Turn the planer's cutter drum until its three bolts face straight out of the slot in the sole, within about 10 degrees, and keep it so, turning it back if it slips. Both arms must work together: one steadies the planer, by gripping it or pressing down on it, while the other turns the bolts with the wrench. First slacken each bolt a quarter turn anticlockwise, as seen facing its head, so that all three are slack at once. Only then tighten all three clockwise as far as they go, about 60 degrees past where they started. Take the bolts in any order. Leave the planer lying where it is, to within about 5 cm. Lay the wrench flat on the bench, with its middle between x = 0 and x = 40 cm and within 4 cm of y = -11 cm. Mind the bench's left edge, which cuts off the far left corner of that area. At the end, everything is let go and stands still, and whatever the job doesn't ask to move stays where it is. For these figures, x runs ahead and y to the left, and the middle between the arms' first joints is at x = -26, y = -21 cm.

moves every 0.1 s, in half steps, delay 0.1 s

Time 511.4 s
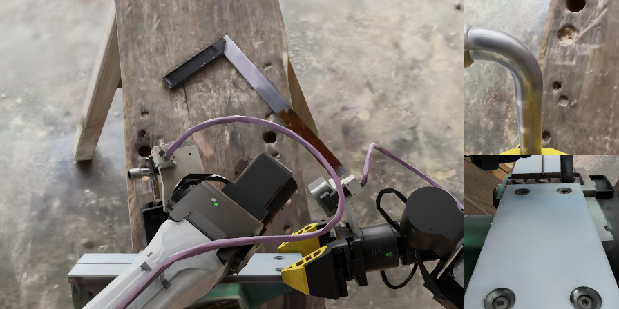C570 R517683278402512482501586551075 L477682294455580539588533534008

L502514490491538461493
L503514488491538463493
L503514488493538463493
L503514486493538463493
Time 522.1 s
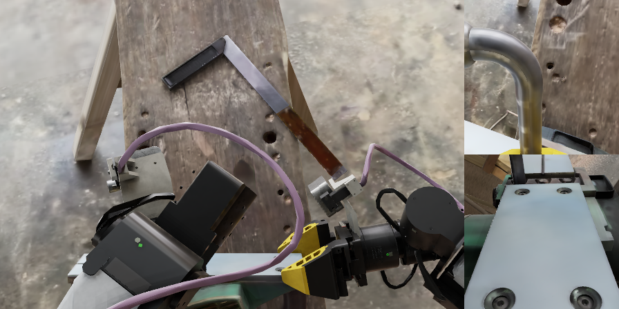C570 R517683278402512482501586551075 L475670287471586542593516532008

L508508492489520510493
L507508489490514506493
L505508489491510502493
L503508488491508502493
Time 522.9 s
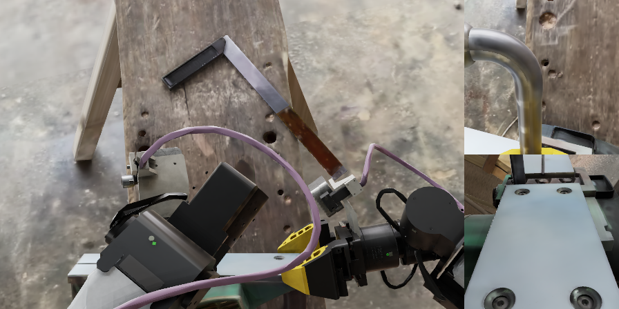C570 R517683278402512482501586551075 L477671287471586542595521522008

L500506492
L500506492
L500506492
L500506492
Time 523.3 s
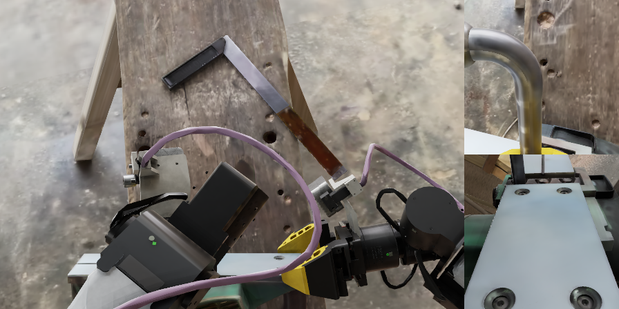C570 R517683278402512482501586551075 L477671287472586542595521521008

L500506492
L500506492
L499504494
L498504493
L498504493
L498504493
L498506491497508487493
L499508487496518472493
L499510487497524460493
L501512486497528452493
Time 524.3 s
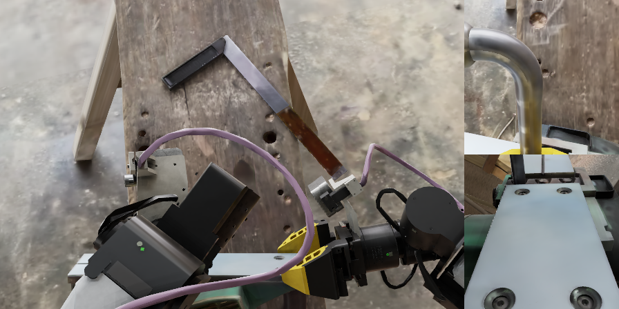C570 R517683278402512482501586551075 L477671287479587544597514517008

L506512485497532454493
L506512483497536454493
L508512483497536454493
L508512483497536452493
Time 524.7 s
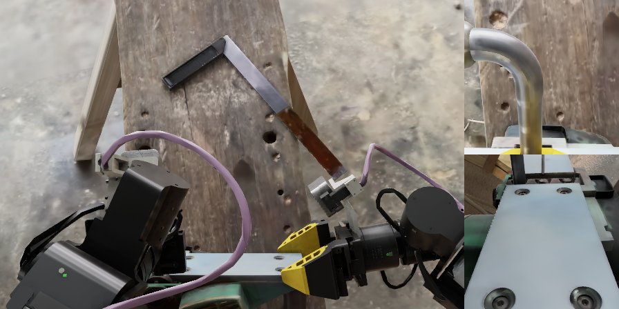C570 R517683278402512482501586551075 L477671288507588546599489506008

L510512484499536452493
L511512482501536453493
L510510484501536453493
L512510484504536451493
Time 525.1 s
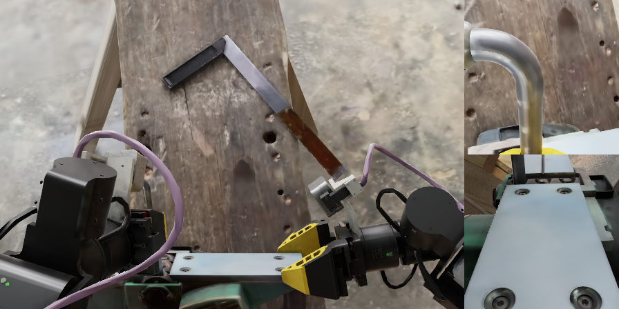C570 R517683278402512482501586551075 L477671288535582544593465492008

L512508484504536451493
L512508484504536450493
L514506487506536450493
L514504487506536450493
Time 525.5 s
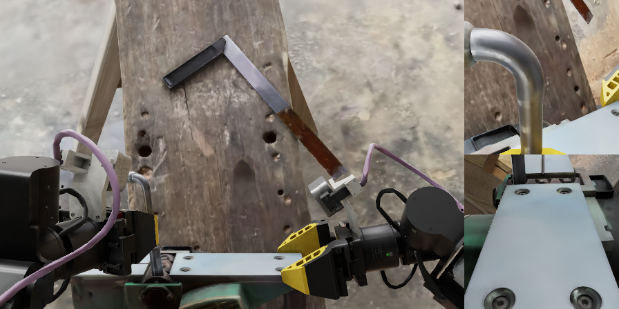C570 R517683278402512482501586551075 L477671288560570539580443479008

L514504487508536450493
L511502488510534449493
L509500490510534449493
L509500490512532450493
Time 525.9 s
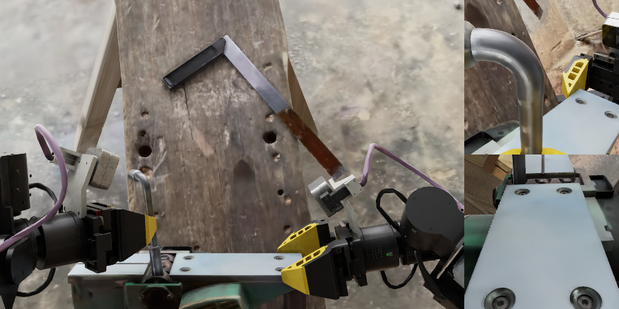C570 R517683278402512482501586551075 L477672288580551530559426468008

L509500490514532452493
L507500489515532454493
L507498489516528461493
L505498487516524469493
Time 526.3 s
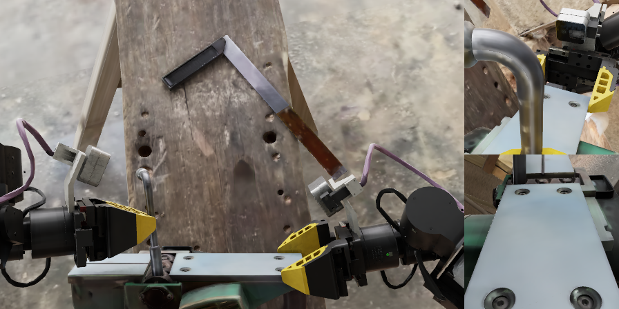C570 R517683278402512482501586551075 L477672288594528518533414461008

L506496485519522474493
L504496483520520478493
L503492488520506495493
L501486494521492513493
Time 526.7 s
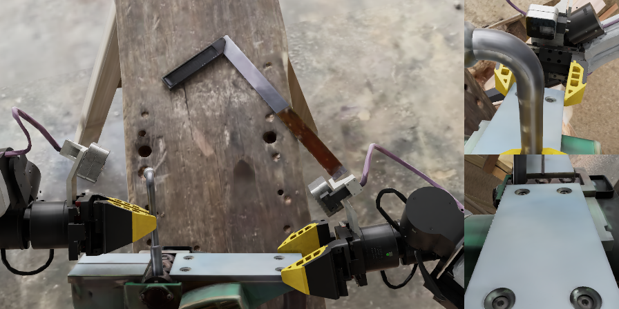C570 R517683278402512482501586551075 L478672288599513509515410459008

L499478512520490517493
L498474534510494517493
L495474552492494506492
L491466560496494499492
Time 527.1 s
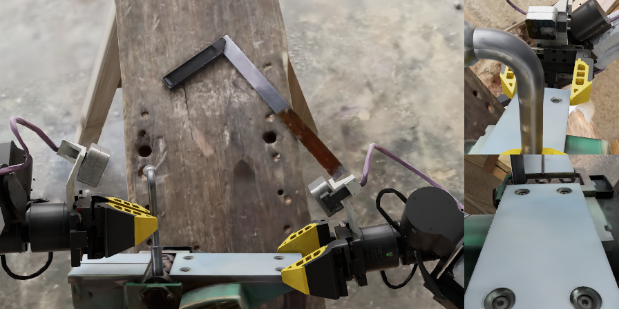C570 R517683278402512482501586551075 L478670289597519512522416451008

L490474547
L492486531
L494494517
L494494515506498499493
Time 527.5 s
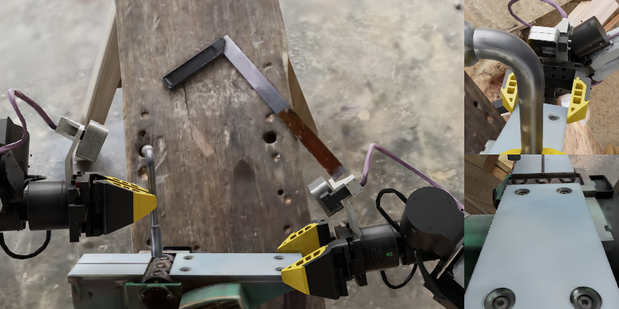C570 R517683278402512482501586551075 L478667294597520512523414455008

L494494515509498498493
L494492517511498499493
L494492515511498499493
L495492513511498499492
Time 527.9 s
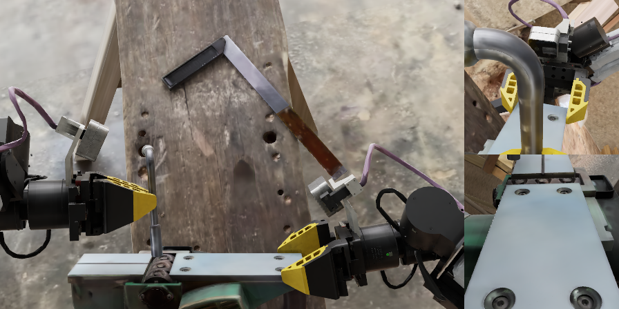C570 R517683278402512482501586551075 L478667294597519512523413456008

L496494509508498500493
L497496505
L499498504
hold
